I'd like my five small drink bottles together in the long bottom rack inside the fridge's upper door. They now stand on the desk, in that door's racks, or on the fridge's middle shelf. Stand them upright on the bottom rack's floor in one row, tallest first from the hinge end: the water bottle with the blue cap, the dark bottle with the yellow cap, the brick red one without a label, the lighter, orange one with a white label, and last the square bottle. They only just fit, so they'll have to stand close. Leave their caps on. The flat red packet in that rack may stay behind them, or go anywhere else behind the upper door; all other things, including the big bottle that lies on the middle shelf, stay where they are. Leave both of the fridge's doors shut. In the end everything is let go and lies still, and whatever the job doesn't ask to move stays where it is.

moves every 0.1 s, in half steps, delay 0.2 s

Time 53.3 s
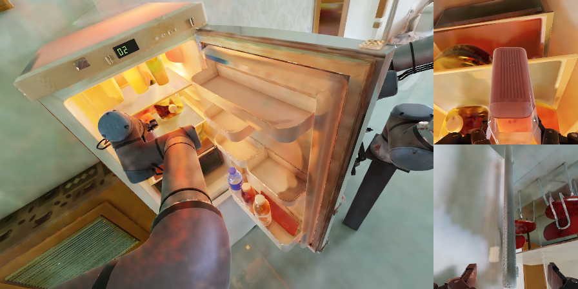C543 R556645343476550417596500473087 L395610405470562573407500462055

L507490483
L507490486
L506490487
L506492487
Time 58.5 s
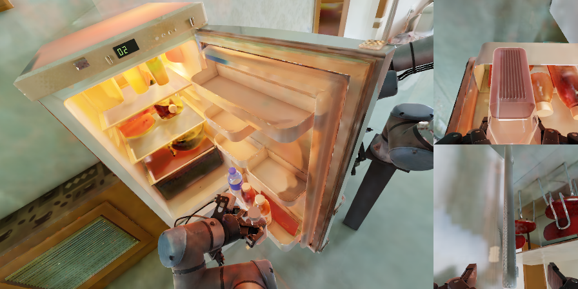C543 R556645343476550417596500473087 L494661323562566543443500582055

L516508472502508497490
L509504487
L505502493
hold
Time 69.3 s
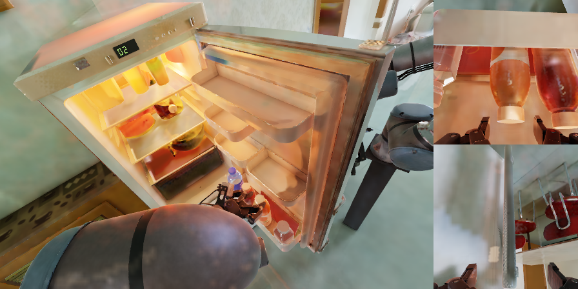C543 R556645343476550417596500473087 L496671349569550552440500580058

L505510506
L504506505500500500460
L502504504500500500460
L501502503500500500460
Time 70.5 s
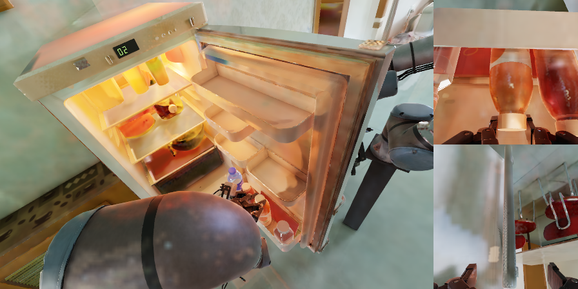C543 R556645343476550417596500473087 L497673350569550552440500580036

hold
L499492497
L502484494
L510484485500502500490
L517486475501504498490
L517490475
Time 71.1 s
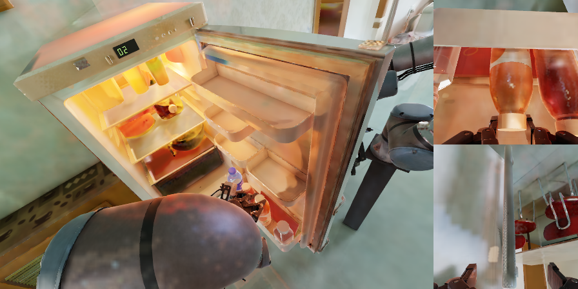C543 R556645343476550417596500473087 L497673350569551552440500580036

L520494470501506498490
L524494465
L522496469
L523496467502506501490
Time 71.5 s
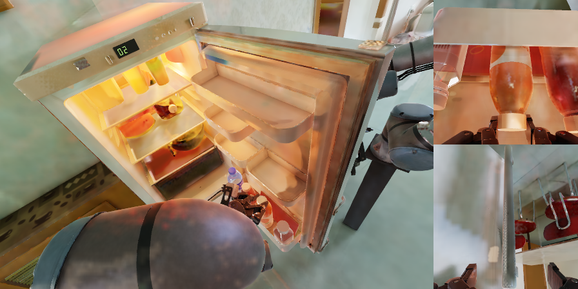C543 R556645343476550417596500473087 L499672347570550551441500581036

L524496465
L520496470
L520498470500504500490
L519502472
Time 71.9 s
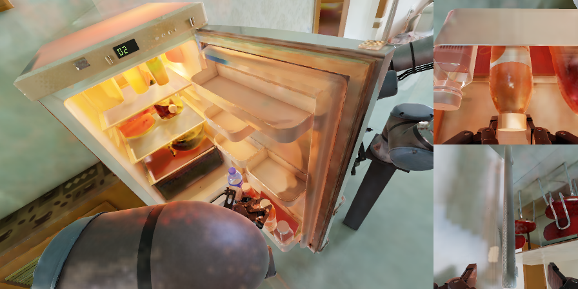C543 R556645343476550417596500473087 L502672343571550550442500582036

L515506479
L510510485501502498490
L506510492
L503508495
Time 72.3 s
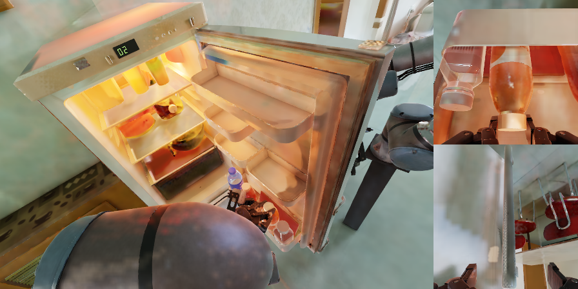C543 R556645343476550417596500473087 L504672340571550549444500583036

L502504497501502498518
L502502497500502500518
L501500498500502500518
L501500498500500500518
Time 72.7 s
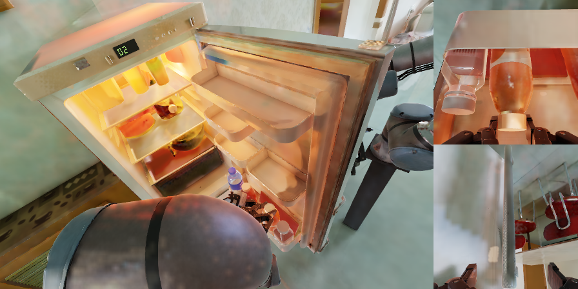C543 R556645343476550417596500473087 L505673339572550549444500583036

L501500498500500500514
hold
hold
hold
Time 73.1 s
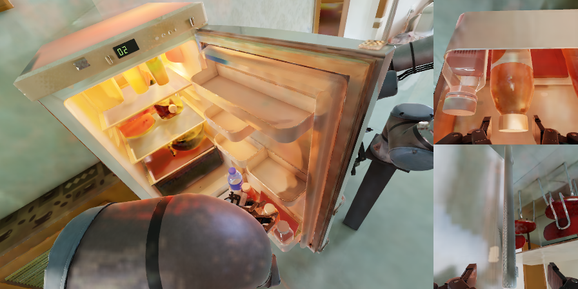C543 R556645343476550417596500473087 L505673339572550548444500583054

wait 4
L492486497
L484472491
L471456482
L460442473
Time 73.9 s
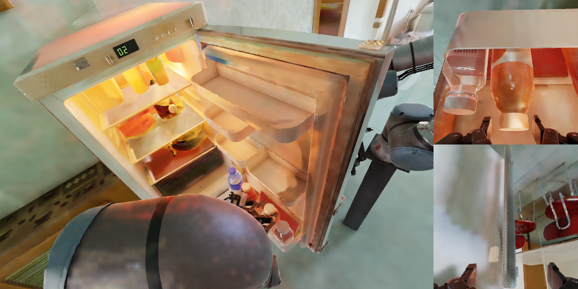C543 R556645343476550417596500473087 L505673339572550548444500583054

L446432463
L434424455
L446440463
L460458473
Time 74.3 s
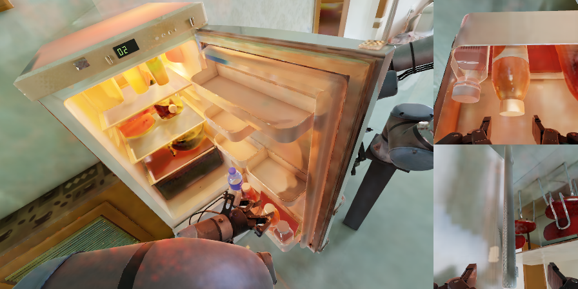C543 R556645343476550417596500473087 L500666336572550548444500583054

L477474484
L488486492
L495492497
L498496499
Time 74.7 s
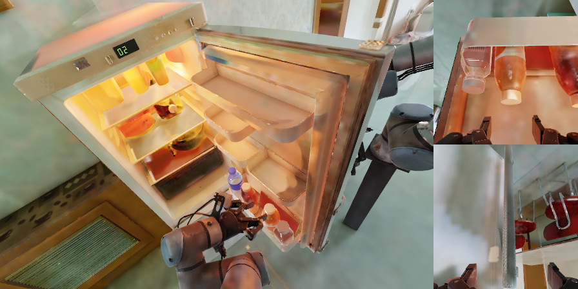C543 R556645343476550417596500473087 L495661332572550548444500583054

hold
hold
hold
hold
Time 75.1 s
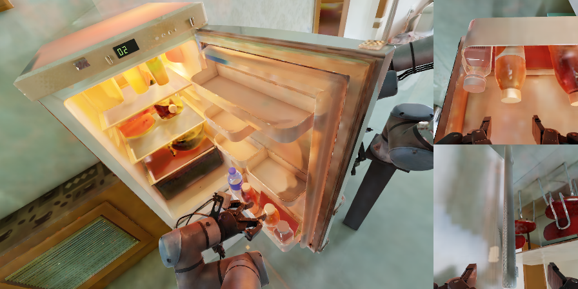C543 R556645343476550417596500473087 L494660332572550548444500583054

L485502536500496500500
L446504614500484500500
L406516686500472500500
L395522702500468500500
L413522661500474500500
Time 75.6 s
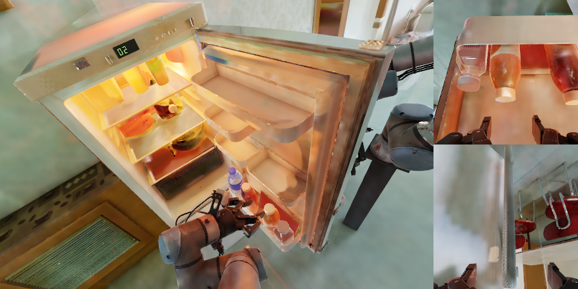C543 R556645343476550417596500473087 L492660337571550550442500582054

L441518607500484500500
L465512558500490500500
L482508529
L491504513
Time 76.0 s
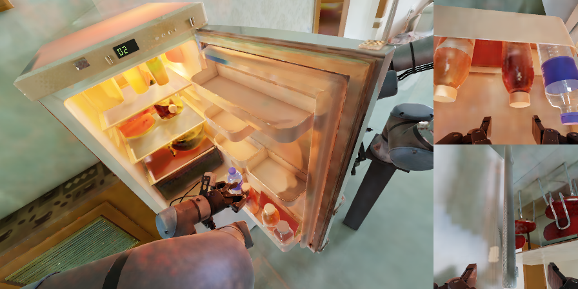C543 R556645343476550417596500473087 L482662357565550557434500575054

L497504505
hold
hold
hold
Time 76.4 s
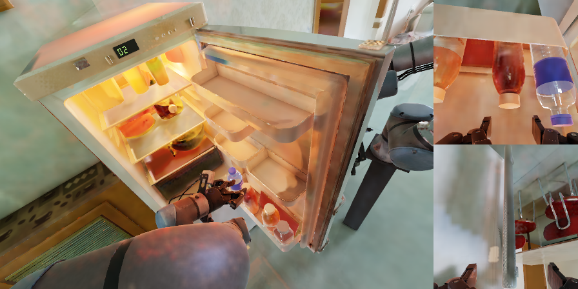C543 R556645343476550417596500473087 L480662360564550559433500574054

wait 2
L508508503
L513518509
L519526515
L520528516
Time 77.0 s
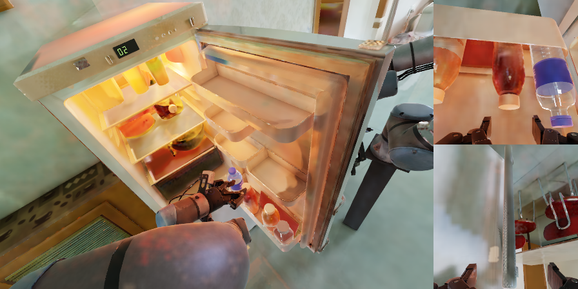C543 R556645343476550417596500473087 L481663360564550559433500574054

L522532518
L522532520
L522534520
L522532520
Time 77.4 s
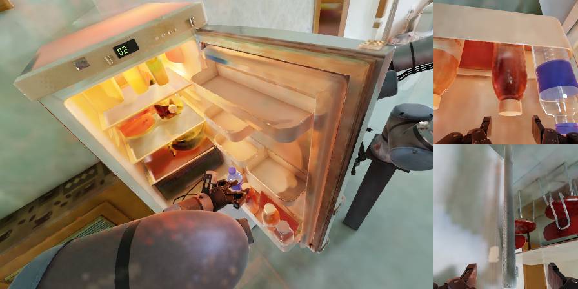C543 R556645343476550417596500473087 L483666362564550559433500574054

L518526517
L514522515
L509514511
L507510507
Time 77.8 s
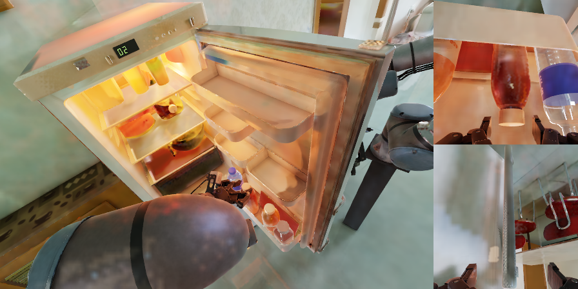C543 R556645343476550417596500473087 L486670364564550559433500574054

L504506505500502500460
L502502504500502500460
L502500504500502500460
hold
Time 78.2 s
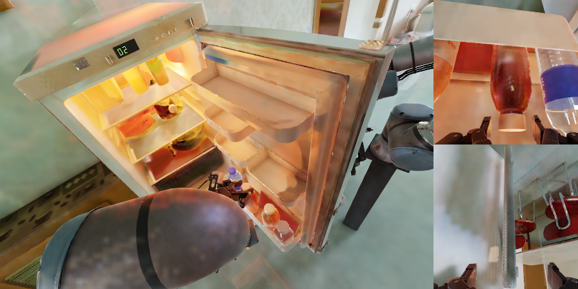C543 R556645343476550417596500473087 L486672365564550558433500574054

L502500501500500500460
L500500500500500500465
L500500500500500500465
L500500500500500500465
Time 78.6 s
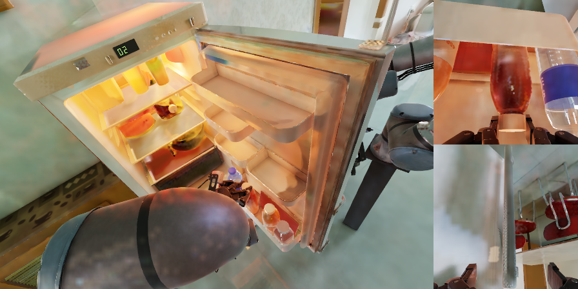C543 R556645343476550417596500473087 L486672365564550558433500574035

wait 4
L501492498
L501484498
L509484487
L515486479500504500490
L516490477
L519494472
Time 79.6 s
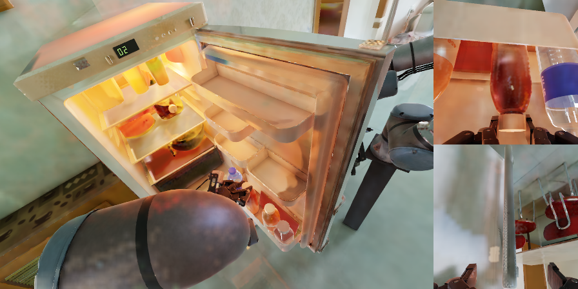C543 R556645343476550417596500473087 L487670364565550558433500575035

L522494469500506500490
L519496472
L520496470
L523496467502506501490
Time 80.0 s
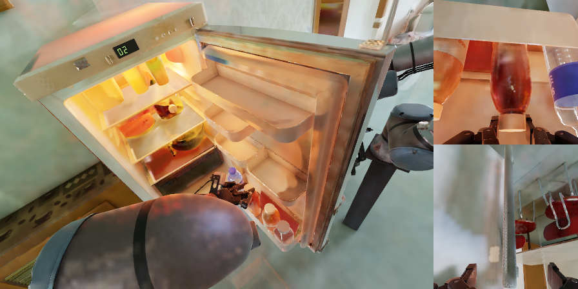C543 R556645343476550417596500473087 L489670361566550556435500576035

L519496472
L520496470503506499490
L523496467503506499490
L519496472
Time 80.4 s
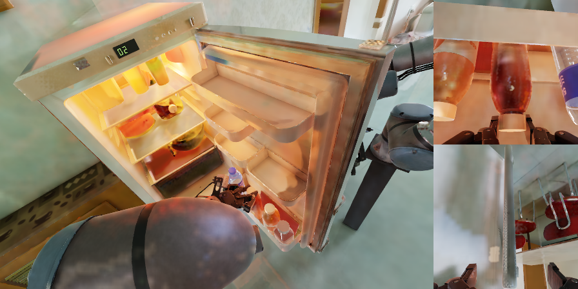C543 R556645343476550417596500473087 L492670357567551555436500577035

L519498476
L518500478500504500490
L513504485
L508508488
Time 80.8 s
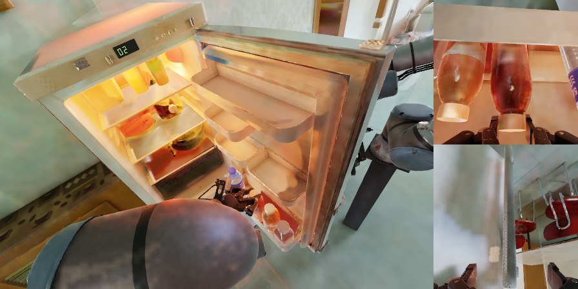C543 R556645343476550417596500473087 L494670354568550554438500578035

L505506493
L502506497
L501504498500500500518
L501502498500500500518
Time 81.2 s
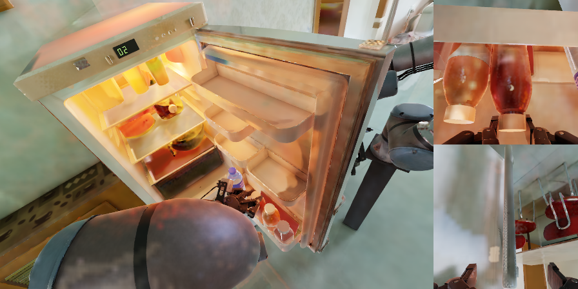C543 R556645343476550417596500473087 L495671353568550553438500579035

L501500498500500500518
L500500500500500500518
L500500500500500500514
hold
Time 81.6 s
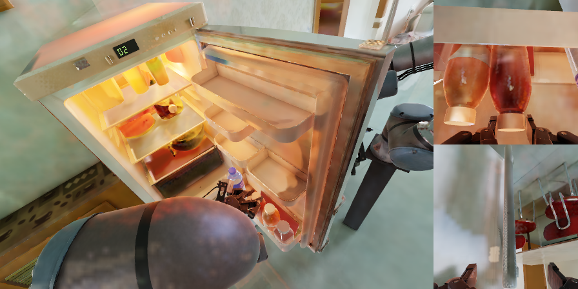C543 R556645343476550417596500473087 L495671353568550553438500579046

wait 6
L492486494
L486472488
L473454479
L463442470
L448432459
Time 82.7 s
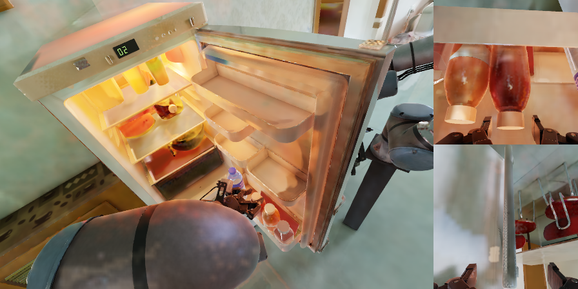C543 R556645343476550417596500473087 L494670352568550553438500579053

L437424450
L449440458
L464456471
L480474484
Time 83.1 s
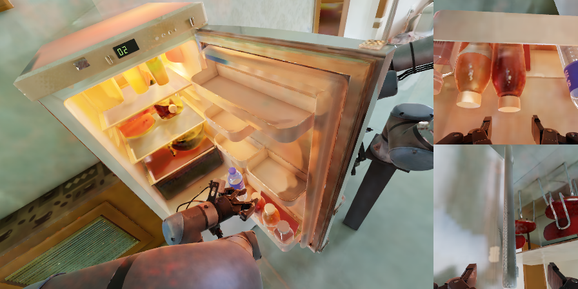C543 R556645343476550417596500473087 L489663348568550553438500579053

L490486490
L495492497
L498496499
L500496500
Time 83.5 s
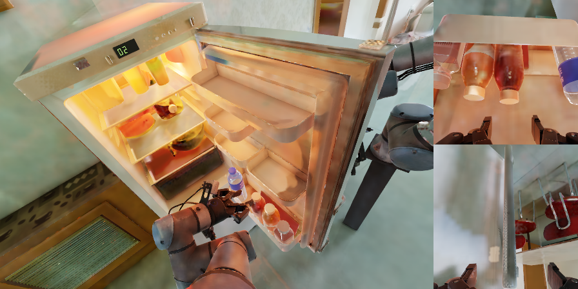C543 R556645343476550417596500473087 L485659345568550553438500579053

hold
hold
hold
hold
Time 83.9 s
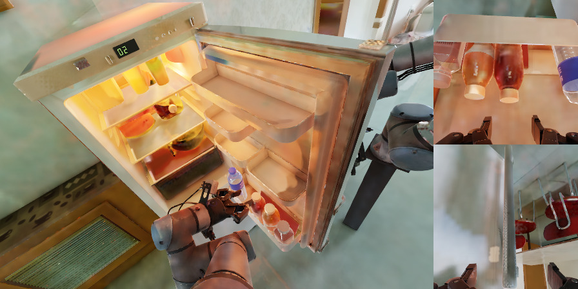C543 R556645343476550417596500473087 L485658345568550553438500579053

hold
R494498508500504500500
R480496530503512499500
R460492565503528499500
R437488610504544498500
R418484658505564496500
R410478705506580495500
R411472750506596495500
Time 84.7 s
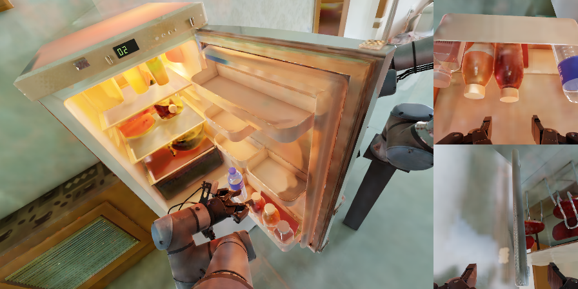C543 R551644350468551420593500463087 L485658345568550553438500579053

R436476703505578496500
R447472728504586498500
R465468752504596498500
R478474706503578499500
